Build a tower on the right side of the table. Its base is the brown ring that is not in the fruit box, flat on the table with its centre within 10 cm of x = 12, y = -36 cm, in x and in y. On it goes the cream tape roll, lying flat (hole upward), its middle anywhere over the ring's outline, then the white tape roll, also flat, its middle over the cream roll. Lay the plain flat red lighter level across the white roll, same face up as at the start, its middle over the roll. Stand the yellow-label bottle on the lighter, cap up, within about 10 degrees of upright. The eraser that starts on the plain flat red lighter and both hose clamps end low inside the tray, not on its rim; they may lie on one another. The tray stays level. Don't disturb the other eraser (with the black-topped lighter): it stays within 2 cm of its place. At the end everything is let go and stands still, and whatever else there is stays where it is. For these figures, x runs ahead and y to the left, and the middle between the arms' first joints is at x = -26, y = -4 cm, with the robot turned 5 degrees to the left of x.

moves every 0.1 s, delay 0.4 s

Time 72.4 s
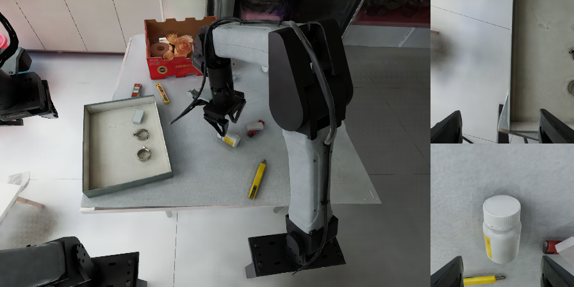C555 R518625349520597486558500582060 L416589323489594532594499534059

R499497500
R499497501
R499497501
R499497501
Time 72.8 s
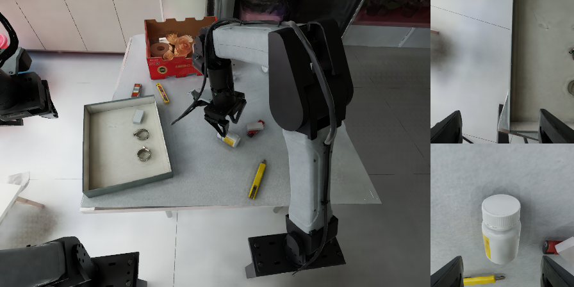C555 R518625348520597486558500582060 L416589323489594532594499534059

R499497501
R499497501
R499498501
R499498501
R499499501
hold
R501508500
R503517499
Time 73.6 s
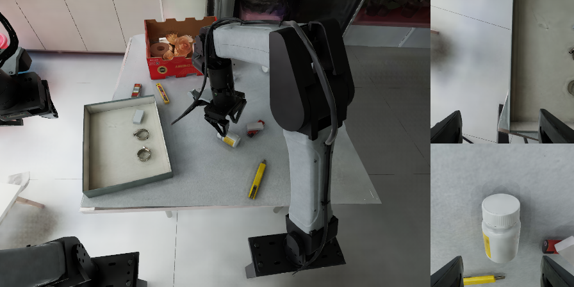C555 R518625348520597487558499582060 L416589323489594532594499534059

R506524495
R509527491497500498500
R508524491497500498500
R507521492497500498500
R506517493497500498500
R506514494497499498500
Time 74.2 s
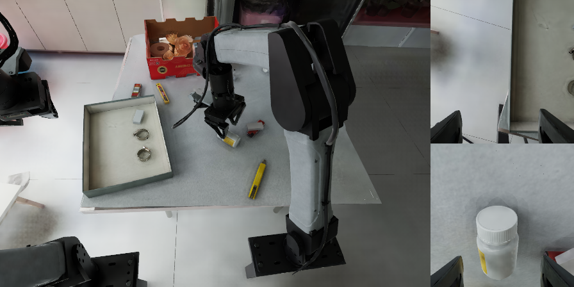C555 R518629349518598489558498581060 L416589323489594532594499534059

R505511495497499498500
R505510495497499498500
R504509495497500498500
R504509495497500498500
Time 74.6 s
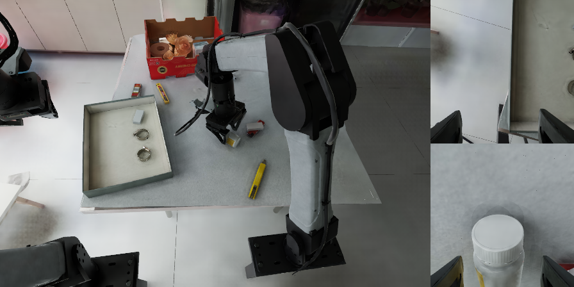C555 R519634348518598489558498581060 L416589323489594532594499534059

R504509495497500498500
R504509495497500498500
R504508496497500498500
R503507497
R502506497
R501506497
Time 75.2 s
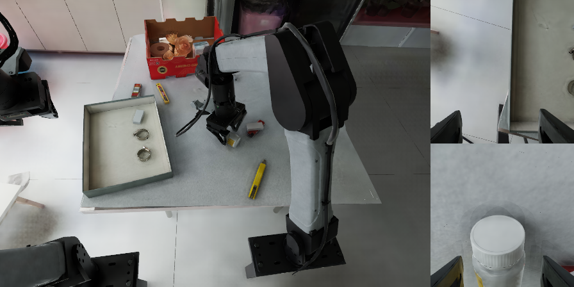C555 R520634348518598489558498581060 L416589323489594532594499534059

R501505498
R500502499
hold
hold
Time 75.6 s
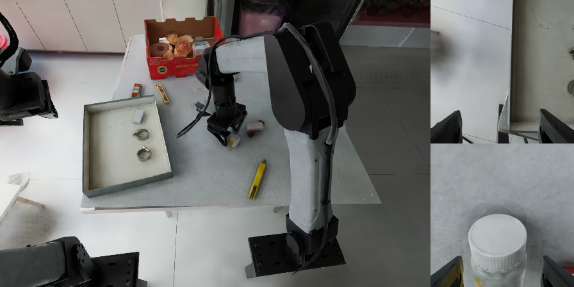C555 R521635347519597488558499581060 L416589323489594532594499534059

hold
R500500500500499500466
R500500500500499500466
R500500500500500500484
R500500500500500500491
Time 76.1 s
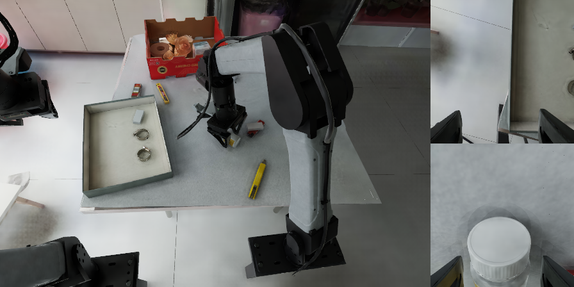C555 R521636347520597487558499581060 L416589323489594532594499534059

R500500500500500500491
R500500500500500500491
R500481504505502501490
R500463508509504502490
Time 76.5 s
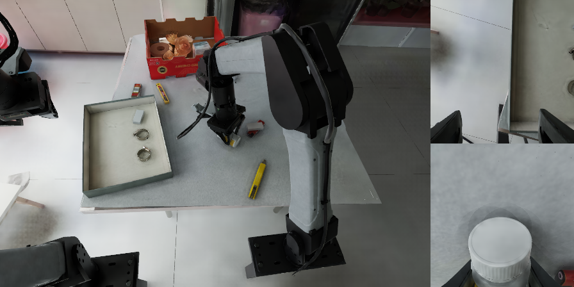C555 R521636347520597487558499582035 L416589323489594532594499534059

R518452511521515502490
R535442516533525503490
R550443518542534502490
R556450517545539501490
R555460514544541500490
R555464512544543500490
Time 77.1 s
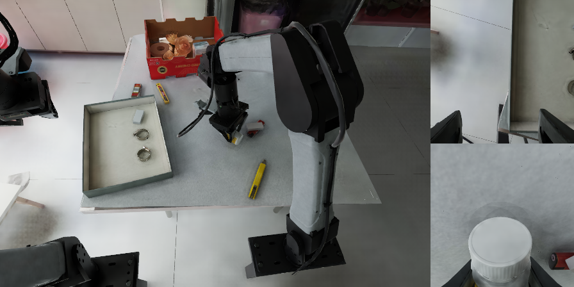C555 R524630348519598494562493578035 L416589323489594532594499534059

R555465512545543501490
R556465511546544501490
R558465510546544501490
R559465508546545501490
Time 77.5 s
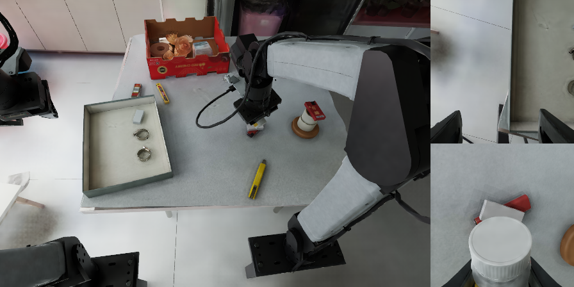C555 R539617354521592534585466540035 L416589323489594532594499534059

R562468507545544501490
R565470506544544501490
R566474504541541501490
R565480503537538500490
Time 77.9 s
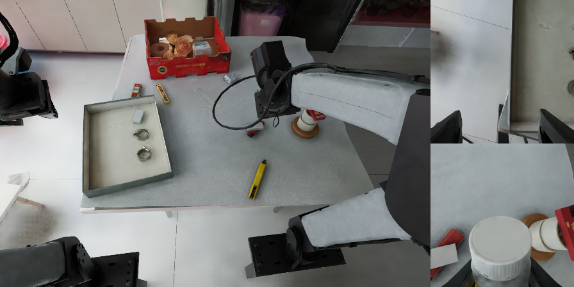C555 R555610359540569561591461485035 L416589323489594532594499534059

R548500499527530500490
R532514495519522500490
R516520493511514500490
R510519493506509500490
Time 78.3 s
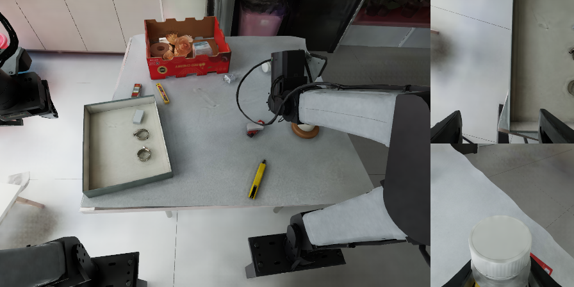C555 R573602365566537565574484435035 L416589323489594532594499534059

R506509494504505501490
R505501496504504501490
R504495497504503501490
R503494498504503501490
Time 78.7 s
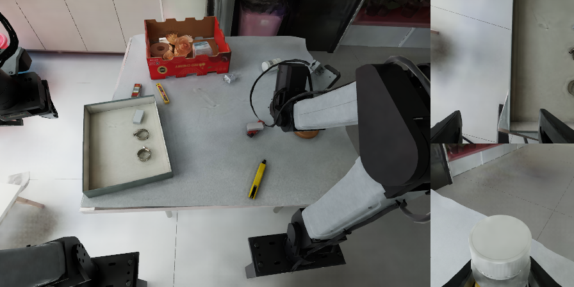C555 R583607366578525557559497419035 L416589323489594532594499534059

R503495498504503501490
R503495498504503501490
R502495499504502501490
R502495499503501500490
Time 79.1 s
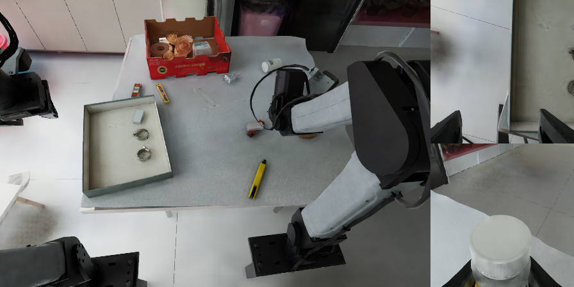C555 R583610365579525555558497418035 L416589323489594532594499534059

R501496500
R500497500
hold
hold
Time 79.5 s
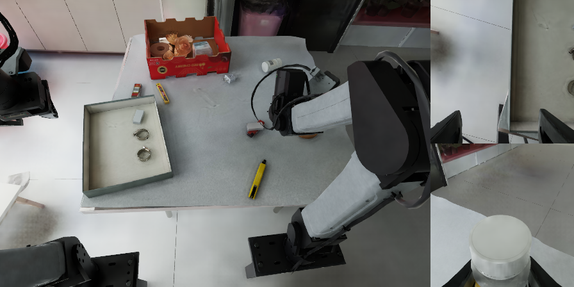C555 R584610364580525554556499417035 L416589323489594532594499534059

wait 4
R500501500
R499503500
R499505500
R499507500
R500508500
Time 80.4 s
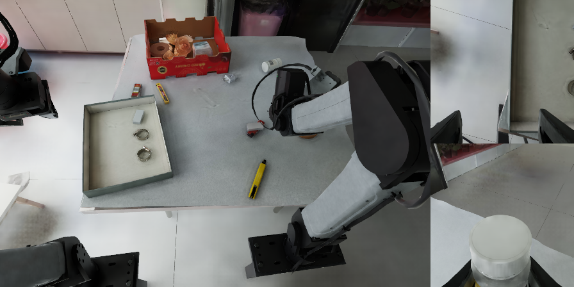C555 R584609364581524554556501417035 L416589323489594532594499534059

R499509500
R499510500
R499510500497500500490
R499509500497500500490
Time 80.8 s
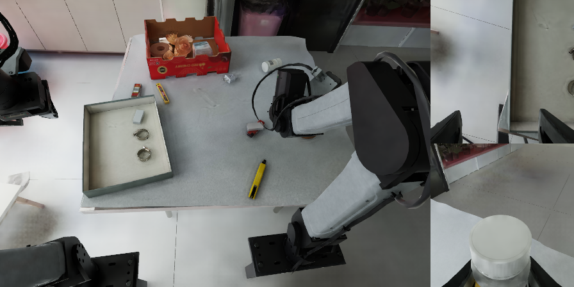C555 R584609364581523555556503417035 L416589323489594532594499534059

R499509500497500500490
R499509500497500500490
R499509500496500500490
R499509500497500500490
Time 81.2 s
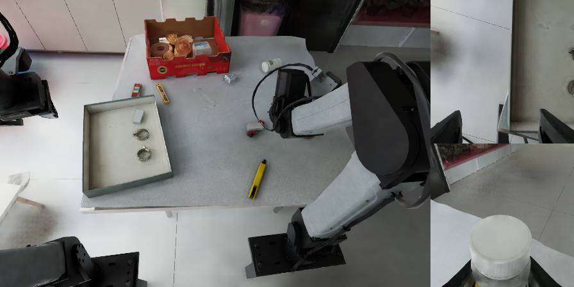C555 R584609364581522555556503417035 L416589323489594532594499534059

R499505501
R499502502
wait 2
R500498501
R500498501
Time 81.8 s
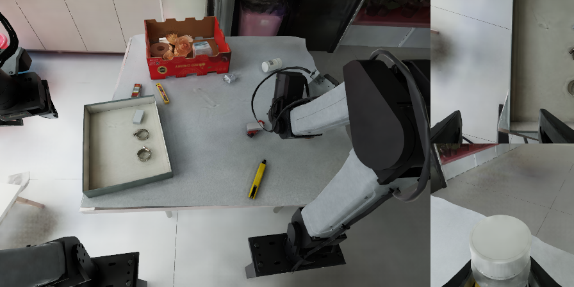C555 R584611364581524554555500417035 L416589323489594532594499534059

R500498501
R500498501
R500498501
R500498501
R500498501
R500498501500500500539
R500498501500500500539
R500498501501500500522
R499498501
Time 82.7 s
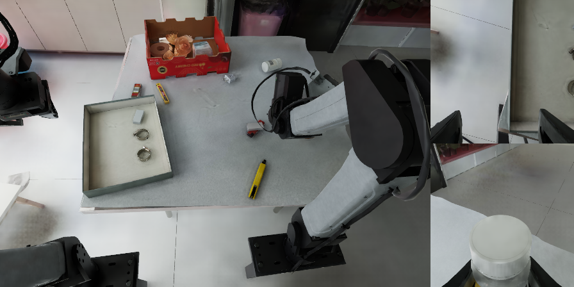C555 R584612364581524554555500417035 L416589323489594532594499534059

R500498501
hold
R491482496502500501500
R481466492504500501500
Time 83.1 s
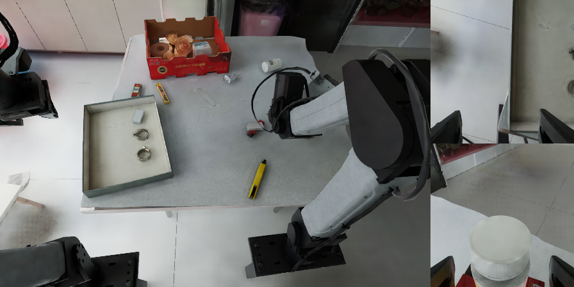C555 R584612364581524554555500417072 L416589323489594532594499534059

R474454486507500501500
R471451483508501501500
R479464483505502501500
R486473487505503501500
R494483493506503501500
R497489496506502501500
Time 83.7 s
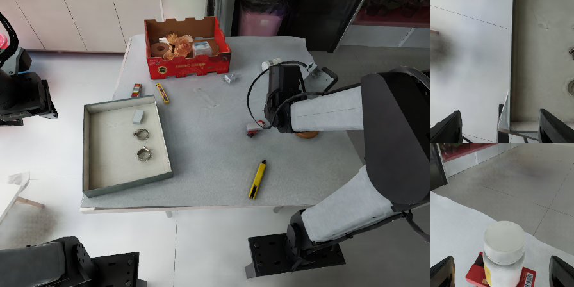C555 R578604360580526554557497418072 L416589323489594532594499534059

R499493497504501501500
R499494498
R499494498
R499495498
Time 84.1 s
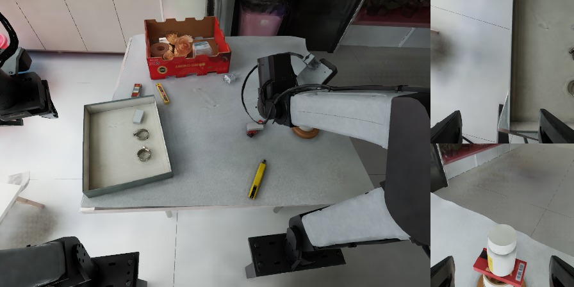C555 R573597357581525553556498417072 L416589323489594532594499534059

R499496499
R500498499
hold
hold
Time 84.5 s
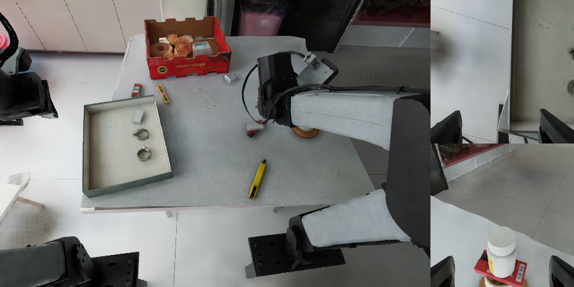C555 R573596357581524553555500416072 L416589323489594532594499534060

hold
hold
hold
hold
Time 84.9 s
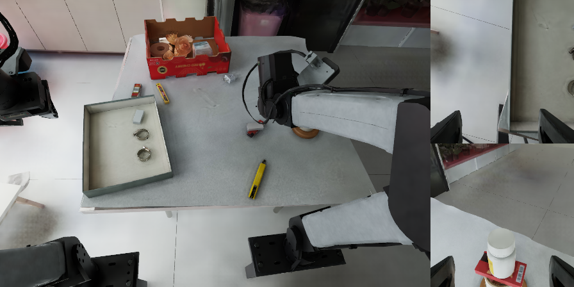C555 R573595356581524554555501416072 L416589323489594532594499534060

hold
hold
hold
hold
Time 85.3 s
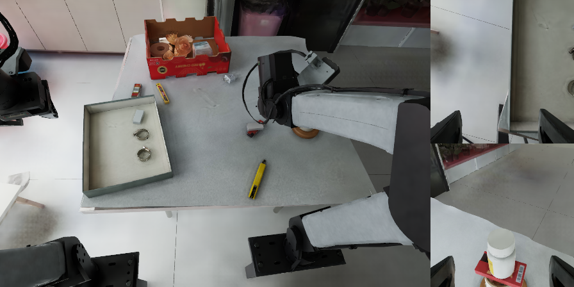C555 R573595356581524554555501416072 L416589323489594532594499534060

hold
hold
hold
hold
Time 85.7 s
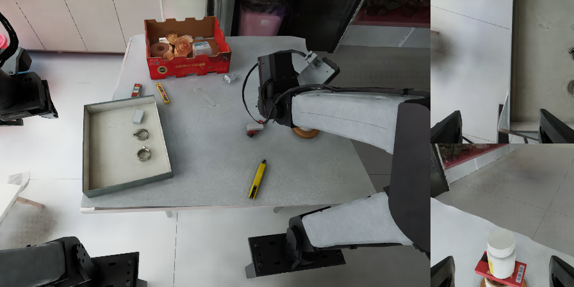C555 R573595356581524554555501416072 L416589323489594532594499534060

hold
hold
hold
hold
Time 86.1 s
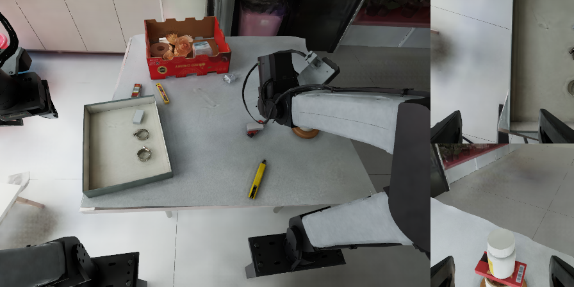C555 R573595356581524554555501416072 L416589323489594532594499534060

done
